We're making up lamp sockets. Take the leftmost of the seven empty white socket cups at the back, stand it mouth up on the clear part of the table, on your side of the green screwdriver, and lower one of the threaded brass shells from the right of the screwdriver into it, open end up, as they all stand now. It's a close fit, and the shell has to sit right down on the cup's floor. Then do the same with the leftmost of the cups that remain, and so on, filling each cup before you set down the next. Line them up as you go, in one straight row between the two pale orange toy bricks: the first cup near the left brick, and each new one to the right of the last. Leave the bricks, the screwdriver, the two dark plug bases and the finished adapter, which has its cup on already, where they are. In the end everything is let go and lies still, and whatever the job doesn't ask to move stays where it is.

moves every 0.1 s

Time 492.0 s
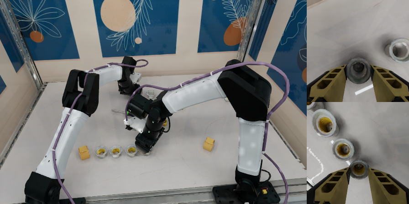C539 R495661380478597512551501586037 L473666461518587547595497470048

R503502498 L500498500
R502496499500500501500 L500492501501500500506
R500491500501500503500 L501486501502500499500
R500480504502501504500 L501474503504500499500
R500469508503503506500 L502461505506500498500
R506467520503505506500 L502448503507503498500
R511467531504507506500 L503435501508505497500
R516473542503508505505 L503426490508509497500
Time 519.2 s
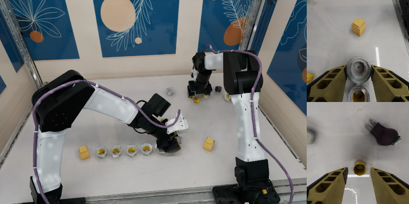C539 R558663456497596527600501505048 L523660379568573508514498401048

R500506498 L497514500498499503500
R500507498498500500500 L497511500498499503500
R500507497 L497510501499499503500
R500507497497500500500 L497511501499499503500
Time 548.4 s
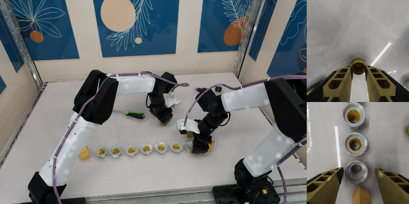C539 R536662385459591504501496600067 L509665414522596516567498426026

R512473517505521501500
R521480517501526499500
R527484517499529498500
R530485517499529497500 L501494501501500499500
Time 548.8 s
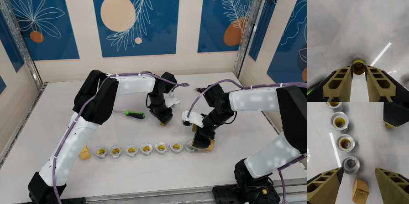C539 R541657389458590513523496597067 L509665414522596516567498426026

R531486518500530497500 L501488502502500498500
R532487518500530496500 L503476503504500497500
R533487518501530496500 L504464505506500495500
R534487517501530496500 L504455495506501495500
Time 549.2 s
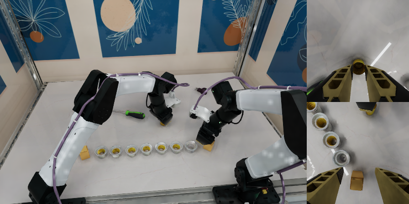C539 R550656392463591521548499588067 L509664414522596517567498426026

R534486518501530497500 L503447486506502495500
R534486517501530497500 L502448473505504496500
R534486518501531497500 L499457463503504497500
R534485518502531496500 L498469458501504499500
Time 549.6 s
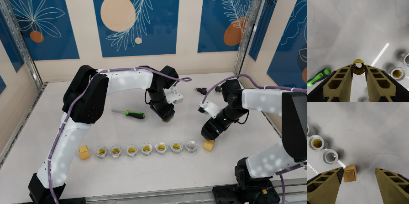C539 R559655395470591527570502572067 L510653406526595519563498423026

R535484518502531496500 L499476458501504499500
R536484519502531496500 L504477461501503499500
R536484519502531496500 L509475463502503498500
R536484518502531496500 L517476468503503497500
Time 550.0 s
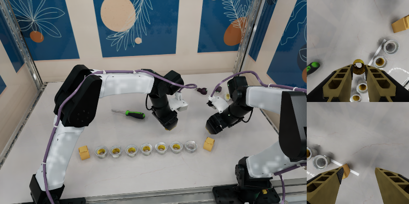C539 R567653398478592533586503550067 L513650392527595515558497419026

R536485517502531496500 L520480469503503498500
R537487517501531497500 L525487475502502499500
R538488516501532497500 L527492480502501499500
R539490516500532496500 L531498488502501499500
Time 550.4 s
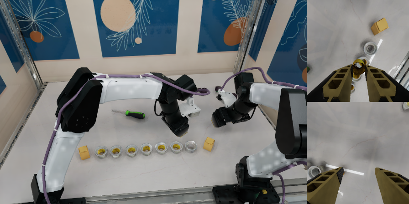C539 R576651401487592537597504525067 L523647383531594514553496415026

R537491516501531496500 L530508493501501501500
R530491513501524496500 L518513497
R531492513502524496500 L513514497501499504500
R531491515503523495500 L510509498501499503500
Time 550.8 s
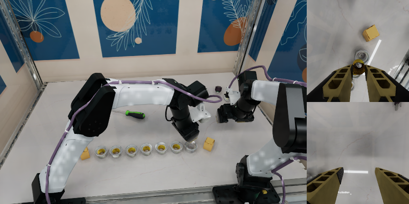C539 R581651402492593537600506507067 L531651380531594513551495414026

R530491515503522495500 L512505500
R529491516504520495500 L509505500
R528491516504518494500 L504504501
R527492516505516494500 L501503502501498502500
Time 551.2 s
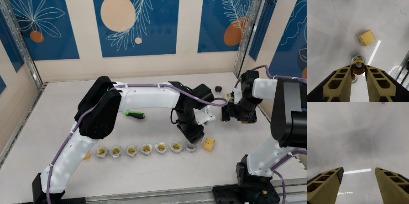C539 R585652402497594535599506490067 L536653379531594513550495414026

R525491517505515494500 L501502503501499502500
R524490517506513494500 L500502503501499502500
R523490517506510493500 L500501502501499502500
R524490517506508493500 L498501501501499503500
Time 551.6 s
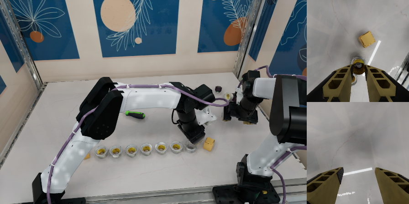C539 R588653403500594534598506482067 L537654379531594513550495414026

R523490517506506493500 L498500501501499503500
R521489516506505493500 L497500502501499502500
R518488515507504493500 L496501502501498502500
R516488515506504493500 L496501502501498502500
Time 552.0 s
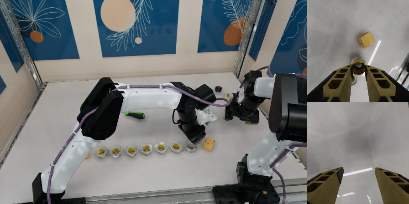C539 R590654403501594534598506480067 L537653380531594514551496414026

R515488514506503493500 L496501502
R515488513506503493500 L497501501
R515488513506503493500
R513489512505503494500
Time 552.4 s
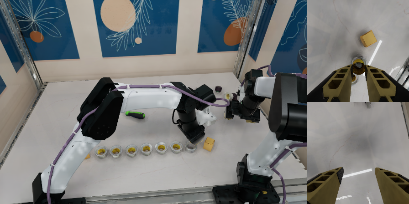C539 R592652405504593537598504478067 L536654380529595515552497414026

R509492508504502495500
R506496504502501497500
R503499500
hold
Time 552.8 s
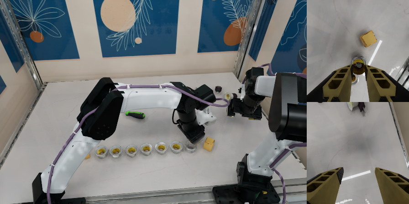C539 R594651407508592539597502477067 L536654380529595515552497414026

hold
hold
hold
hold
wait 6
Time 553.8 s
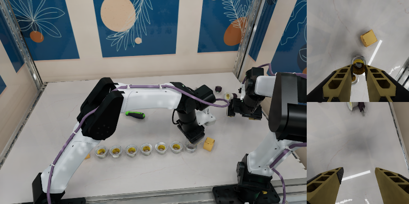C539 R594651407508592539597501477067 L536654380529595514552497414026

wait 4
L500504498500501501500
L499509497499501502500
L498512496499501503500
L498512496499501503500
L499514496498501503500
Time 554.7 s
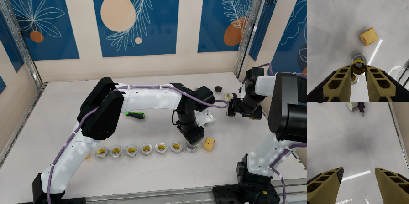C539 R594650407508592539597501477067 L535655379528595514552497414026

L499516497498501503500
L499517496498501504500
L499515497498501503500
L499513497499501503500
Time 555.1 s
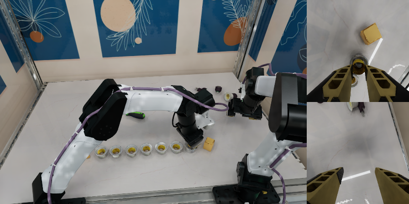C539 R594650407508592539597501477067 L534658379526596513552498414026

L499511497
L500510497
L500510497
L501508498
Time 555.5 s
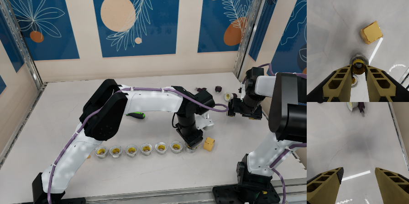C539 R594650407508592539597501477067 L534659379525596512552498414026

L501508498
L501508498
L501508498
L501506498
L501503499
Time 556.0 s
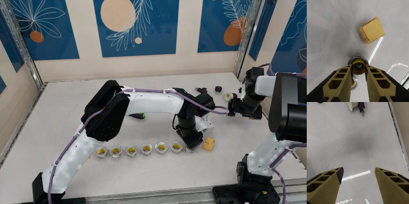C539 R594650407508592539597501477067 L534661378524596511551498414026

hold
hold
hold
L501499501500500500514
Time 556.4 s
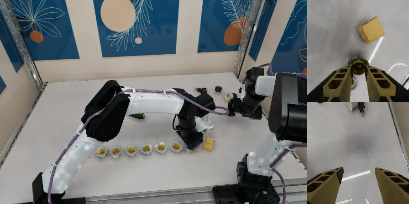C539 R594650407508592539597501477067 L534661378524596512551498414028

L501499501500500500510
L500500500499500500506
hold
hold
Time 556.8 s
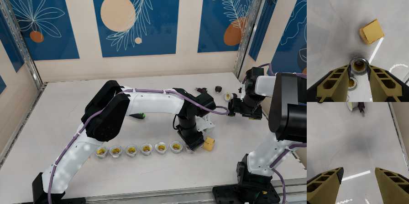C539 R594650407508592539597501477067 L535661379524596513551498414037

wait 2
L499496499500500499500
L500491500
L501482500501500497510
L502472501502500495510
L504461502504500492509
L505449502505500490500
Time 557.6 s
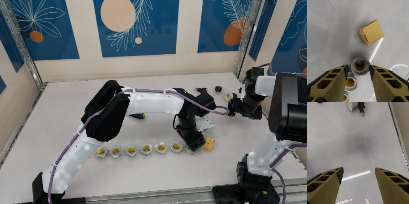C539 R594650407508592539597501477067 L535660379525596513551498414049

L505442503506500489500
L505439502506500488500
L504447502505500490500
L503455501504500491500
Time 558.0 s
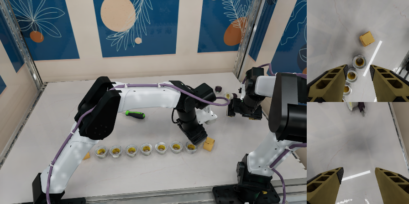C539 R594650407508592539597501477067 L536651379530594516551498414050

L502464501503500493500
L502467501503500494500
L502467501503500494500
L502467501503500493500
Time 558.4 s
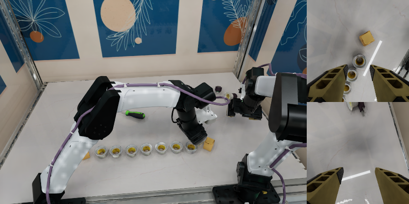C539 R594650407508592539597501477067 L536651379530594516551498414050

L503467501503500493500
L503467501503500493500
L503470502503500494500
L502478501502500495500
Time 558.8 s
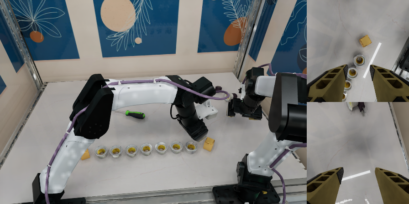C539 R594651407508592539597501477067 L536644379535592518551498414050

L502490501
hold
L500504500
L500504500
L501504500
L501504499
L501504499
L501504500
L500504500
L500504500
L500504499
L500504500
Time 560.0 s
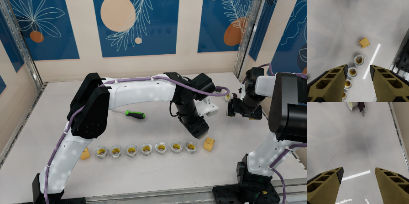C539 R594651407508592539597501477067 L537642379536591518551497414050

L500504500
L500503500
L500503500
L500503500
L500503500
L500503500
L500503500
L501502500
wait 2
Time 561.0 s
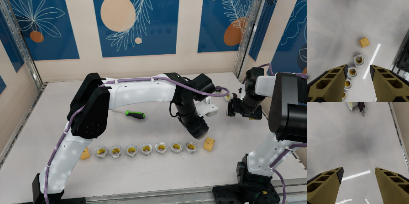C539 R594651407508592539597501477067 L536642379536591518551497414050

hold
hold
hold
hold
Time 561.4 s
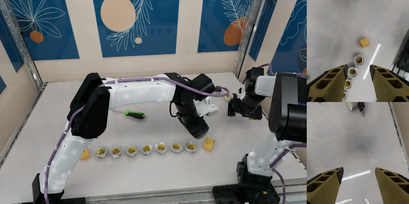C539 R594651407508592539597501477067 L537642379536591518551497414050

hold
hold
hold
hold
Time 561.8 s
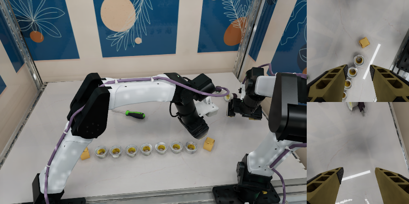C539 R594651407508592539597501477067 L537642379536591518551497414050

done
